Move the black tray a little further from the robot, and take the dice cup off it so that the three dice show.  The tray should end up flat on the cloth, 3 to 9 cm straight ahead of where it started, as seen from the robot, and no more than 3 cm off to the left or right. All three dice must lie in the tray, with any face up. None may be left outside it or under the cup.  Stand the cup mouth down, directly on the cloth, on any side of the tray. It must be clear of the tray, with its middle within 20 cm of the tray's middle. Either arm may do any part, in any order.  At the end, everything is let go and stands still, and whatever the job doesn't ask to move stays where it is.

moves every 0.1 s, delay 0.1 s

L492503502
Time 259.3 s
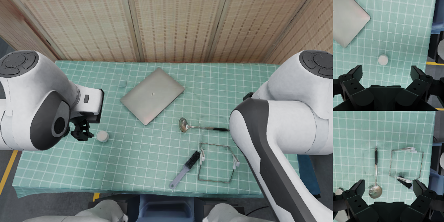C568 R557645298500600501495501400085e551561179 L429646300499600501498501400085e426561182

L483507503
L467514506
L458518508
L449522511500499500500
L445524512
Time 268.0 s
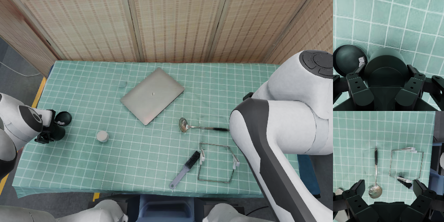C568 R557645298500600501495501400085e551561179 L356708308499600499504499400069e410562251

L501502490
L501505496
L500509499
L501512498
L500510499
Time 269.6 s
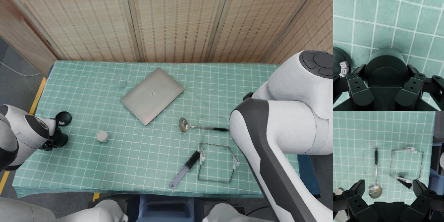C568 R557645298500600501495501400085e551561179 L357716304500600500503500400069e408564255

L500499500500500500516
L501500500500500500508
L501489499
L501479499
L501460499
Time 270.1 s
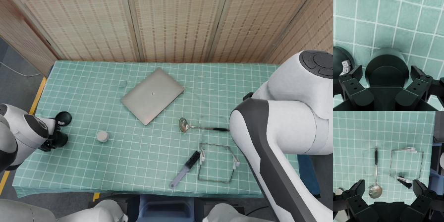C568 R557645298500600501495501400085e551561179 L356712304499600500503500400085e409562250

L501451498
L501448498
L501452497
L501467498
L501477499
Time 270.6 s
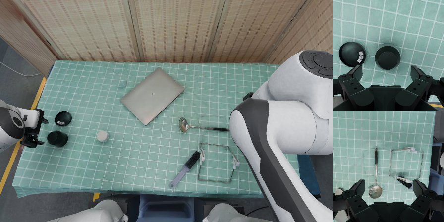C568 R557645298500600501495501400085e551561179 L356688304500600501503501400085e414555232

L501491499
L500498499
hold
hold
hold
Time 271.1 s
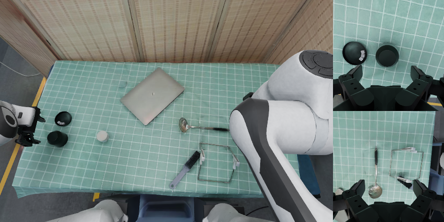C568 R557645298500600501495501400085e551561179 L357685304500600500503500400085e415554228

hold
hold
hold
hold
hold
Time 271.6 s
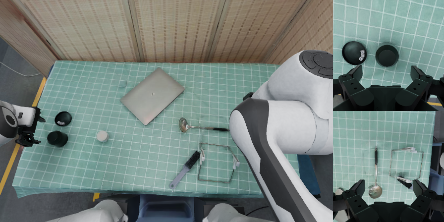C568 R557645298500600501495501400085e551561179 L357686304499600500503500400085e415554228

hold
hold
hold
hold
hold
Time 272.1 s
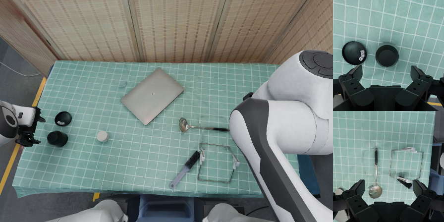C568 R557645298500600501495501400085e551561179 L357686304499600500503500400085e415554228

done
